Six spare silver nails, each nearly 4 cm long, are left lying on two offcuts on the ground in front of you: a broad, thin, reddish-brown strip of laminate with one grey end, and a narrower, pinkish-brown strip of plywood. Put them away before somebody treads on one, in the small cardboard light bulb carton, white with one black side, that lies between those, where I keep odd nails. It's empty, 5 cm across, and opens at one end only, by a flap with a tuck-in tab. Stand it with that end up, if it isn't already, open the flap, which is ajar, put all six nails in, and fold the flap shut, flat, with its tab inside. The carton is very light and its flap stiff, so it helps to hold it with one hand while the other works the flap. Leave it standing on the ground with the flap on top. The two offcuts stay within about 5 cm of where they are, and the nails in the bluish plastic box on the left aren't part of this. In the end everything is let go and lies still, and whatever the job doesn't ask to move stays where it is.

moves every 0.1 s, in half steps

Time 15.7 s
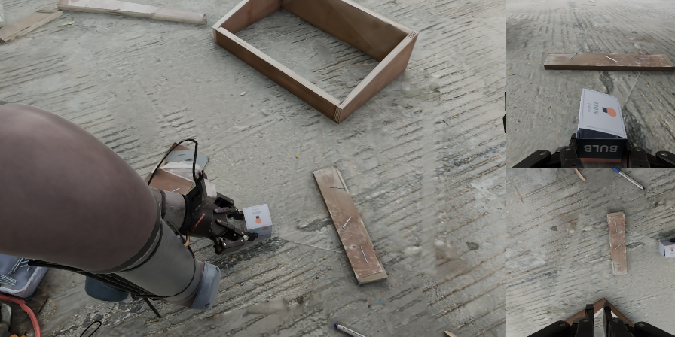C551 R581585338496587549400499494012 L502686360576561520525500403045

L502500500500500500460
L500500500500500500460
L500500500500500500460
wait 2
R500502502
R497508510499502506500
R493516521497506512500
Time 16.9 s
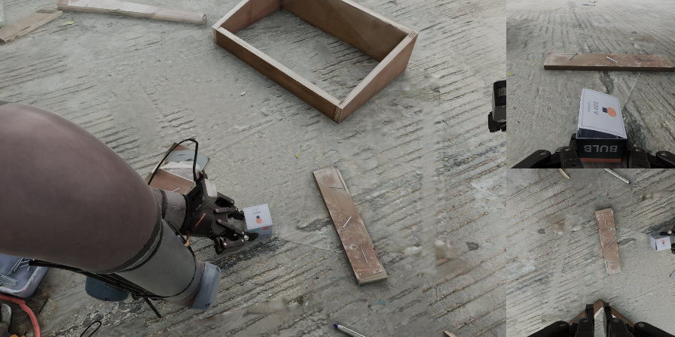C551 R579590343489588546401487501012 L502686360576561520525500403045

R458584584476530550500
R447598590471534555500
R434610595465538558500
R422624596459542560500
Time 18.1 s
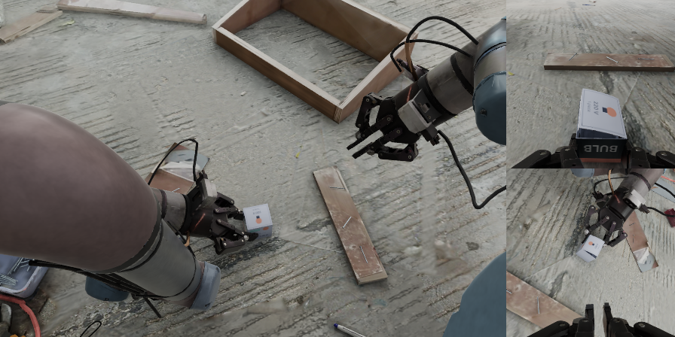C551 R545638372445583510445455570012 L502686360576561520525500403045

R360664510424544529500
R365658498427540524500
R372648489429536520500
R383634482434532514500
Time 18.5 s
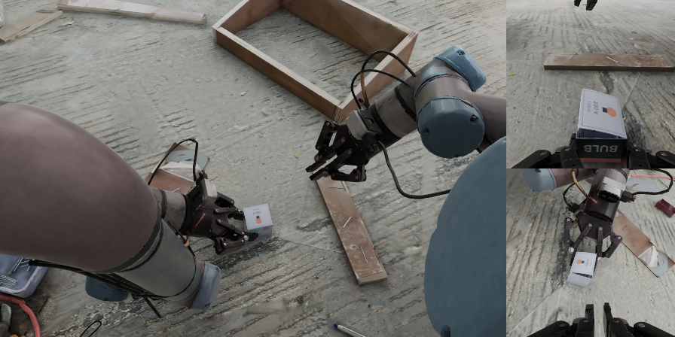C551 R529657372436577495463475589012 L502686360576561520525500403045

R398620478440528511500
R414602476449522508500
R432580480459518505500
R450558484471512505500
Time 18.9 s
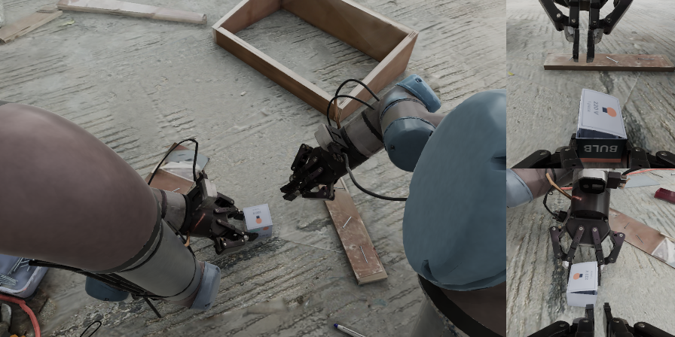C551 R518670370433572485473495596012 L502686360576561520525500403045

R469536490482508502500
R481520494490504501500
R490510497
R496506500
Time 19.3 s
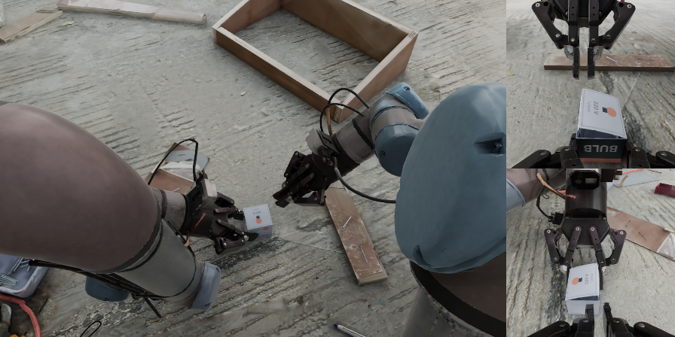C551 R515673369432571482475500597012 L502686360576561520525500403045

hold
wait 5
R496502498
R492506497500502500500
R489510495
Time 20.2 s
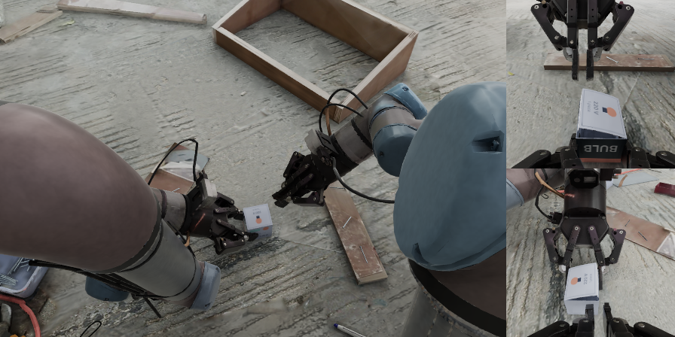C551 R515674369432571482475500597012 L502686360576561520525500403045

R487512494
R487512494
R489512495
R489512495
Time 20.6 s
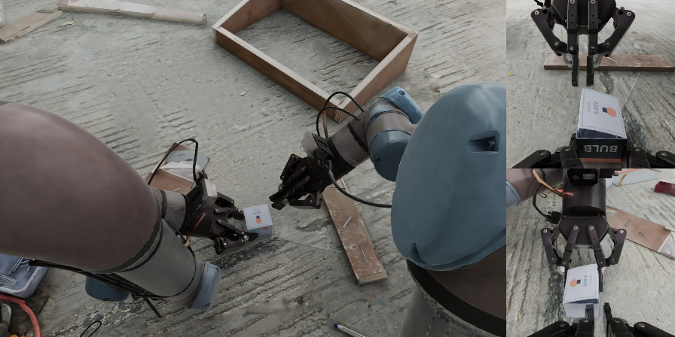C551 R514675368432571483476500597012 L502686360576561520525500403045

R491510495
R491510495
R491508495
R492506497
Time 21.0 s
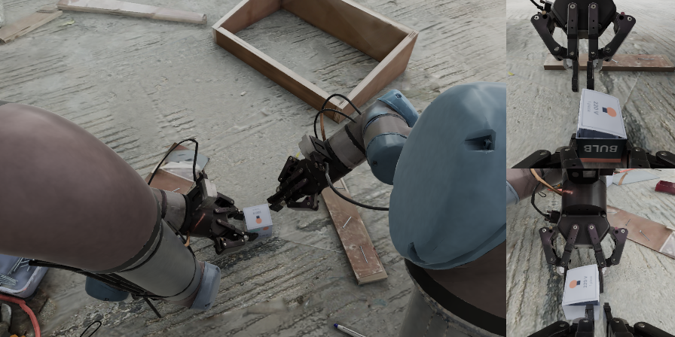C551 R512676368432571483476500597012 L502686360576561520525500403045

R492502497
R492498497
R493494495
R493492495
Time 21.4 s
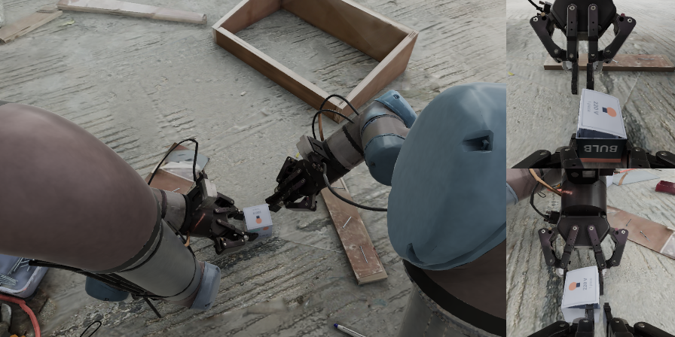C551 R511676368432571483476500597012 L502686360576561520525500403045

R493490495
R491488495
R493490495
R495492495
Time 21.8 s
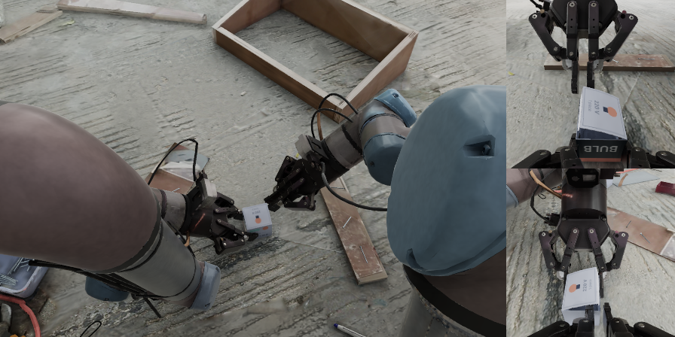C551 R511675368432571483476500597012 L502686360576561520525500403045

R495494495
R498496496
hold
hold
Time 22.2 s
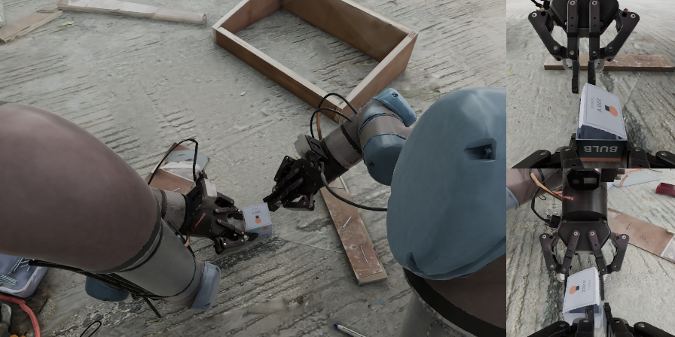C551 R510675367432571483476500597012 L502686360576561520525500403045

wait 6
R500496498
R501490494
R501484488
R502480482
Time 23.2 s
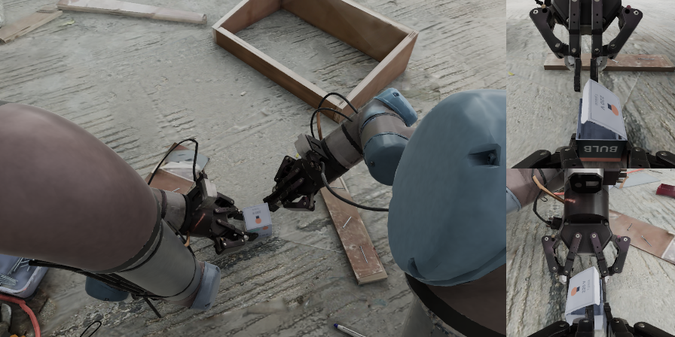C551 R510674366432571483476501597012 L502686360576561520525500403045

R503480474
R504482470
R504486464
R507490461
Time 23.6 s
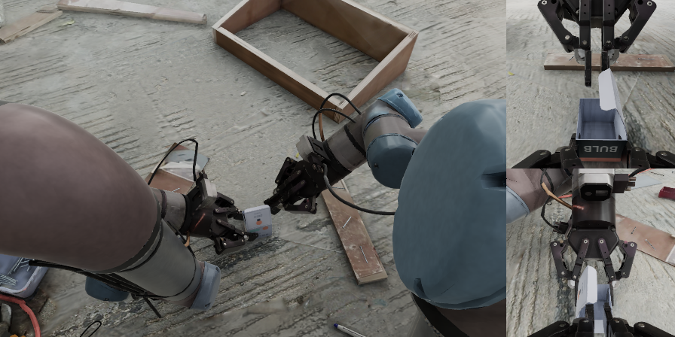C551 R511671363431571483476500597012 L502686360576561520525500403045

R506494468
R506496468
R507498471
R507500473
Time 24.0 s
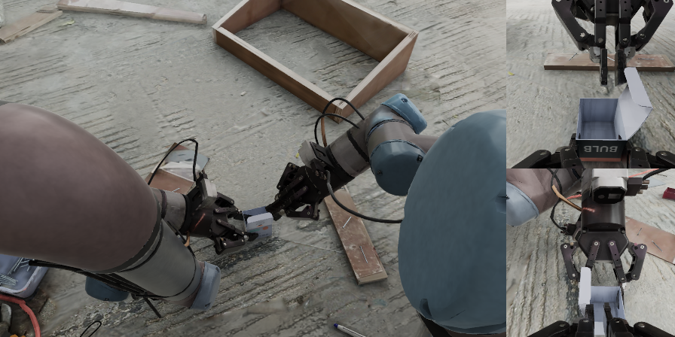C551 R511671359431571483476500597012 L502686360576561520525500403045

R507502475
R507504475
R506504481
R506504485
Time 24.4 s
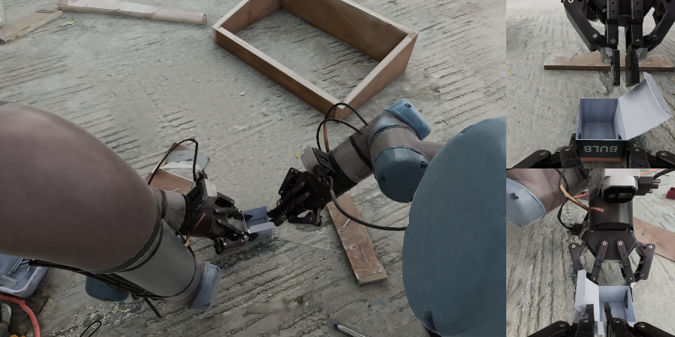C551 R512671356431571483476501597012 L502686360576561520525500403045

R503502488
R506500497 L500500500500500500514
R508496501
R511496505
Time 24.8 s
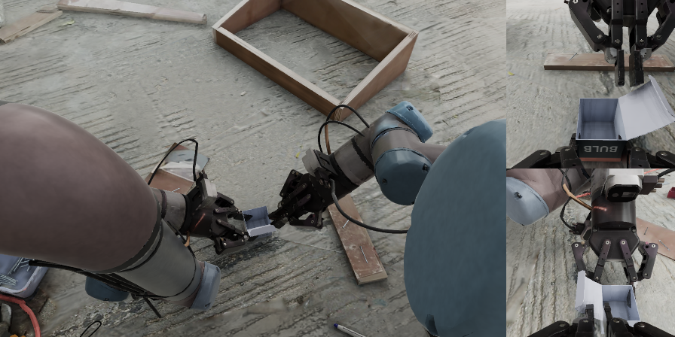C551 R513671355431571483476501597012 L502686360576561520525500403046

R511494507
R511494507 L500500500500500500496
R511494507 L500500500500500500488
R509494507 L500500500500500500488
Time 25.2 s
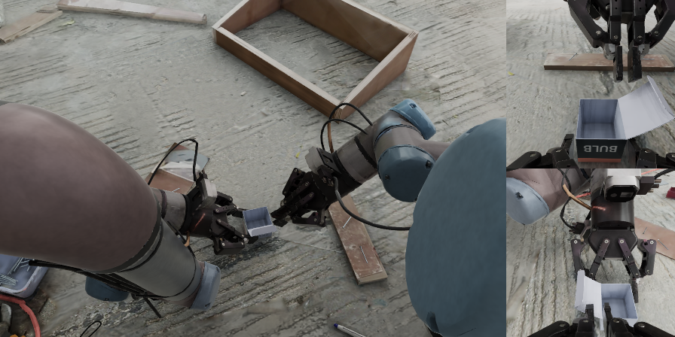C551 R514671356431571483476501597012 L502686360576561520525500403052

R509494507 L500500500500500500488
R509494507
R507494507
R507494507
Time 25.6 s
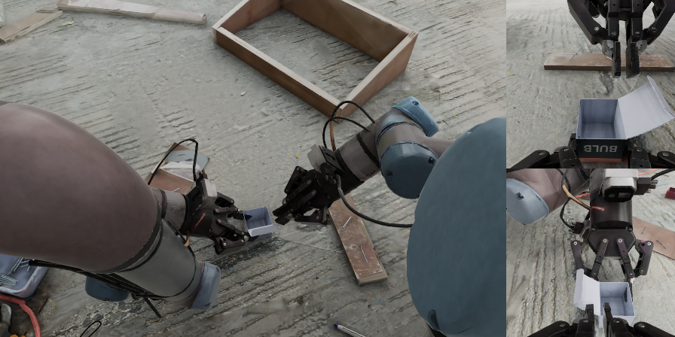C551 R515670357431571483476501597012 L502686360576561520525500403047

R507494505
R507494505
R507496505
R507496505
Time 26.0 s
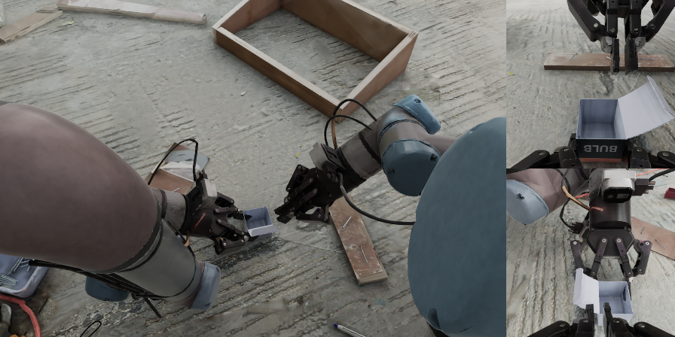C551 R516669357431571483476501597012 L502686360576561520525500403047

R505496507
R505496507
R505496507
R505496505
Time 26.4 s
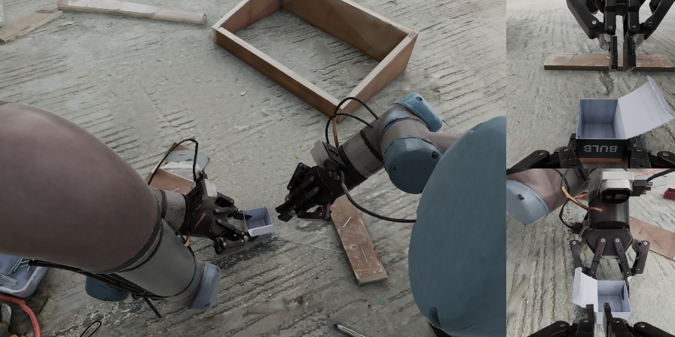C551 R516669358431571483476500597012 L502686360576561520525500403047

R505496505
R504498502
R504498502
hold
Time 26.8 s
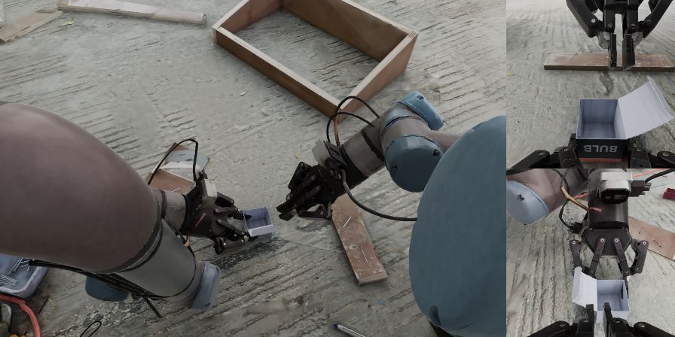C551 R517668358432571483476501597012 L502686360576561520525500403047

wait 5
R506506503500502496500
R521524513498502482500
R547546530495506461500
R577568551493510437500
R605578579496520417500
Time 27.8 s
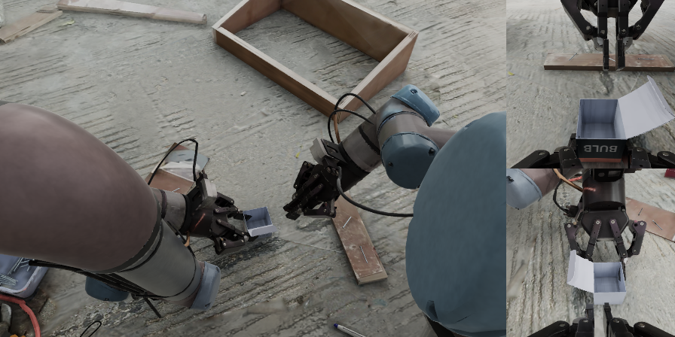C551 R522673361442580483478505597012 L502686360576561520525500403047

R628576608502528402500
R642562629510538396500
R641542639518544401500
R623522633522544414500
